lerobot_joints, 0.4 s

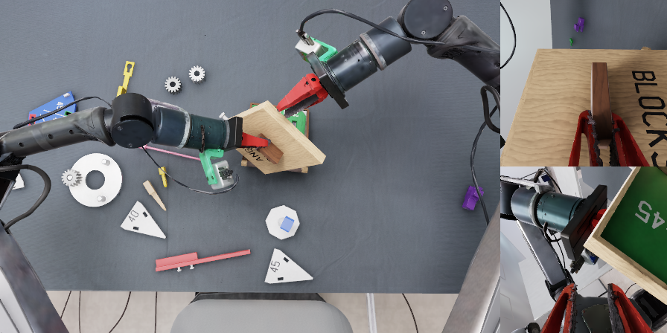R joints 46 149 -101 69 -72 33, 439 -61 390, -45 82 -36, -18 -48 -86, 21. L joints -39 144 -67 -24 36 120, 404 -10 295, -9 -84 -53, -1 53 -84, 12. Camera 279 0 995, 11 1 -99, -2 -100 -1
{"right_j1.pos": 45.6, "right_j2.pos": 149.4, "right_j3.pos": -100.9, "right_j4.pos": 69.2, "right_j5.pos": -72.3, "right_j6.pos": 33.3, "right_grip.pos": 21, "left_j1.pos": -38.8, "left_j2.pos": 144.2, "left_j3.pos": -67.5, "left_j4.pos": -23.7, "left_j5.pos": 35.9, "left_j6.pos": 119.6, "left_grip.pos": 12}

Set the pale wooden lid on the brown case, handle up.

{"right_j1.pos": 45.6, "right_j2.pos": 149.4, "right_j3.pos": -100.9, "right_j4.pos": 69.2, "right_j5.pos": -72.3, "right_j6.pos": 33.3, "right_grip.pos": 21, "left_j1.pos": -36.2, "left_j2.pos": 145.2, "left_j3.pos": -74.1, "left_j4.pos": -36.4, "left_j5.pos": 37.0, "left_j6.pos": 108.4, "left_grip.pos": 0}
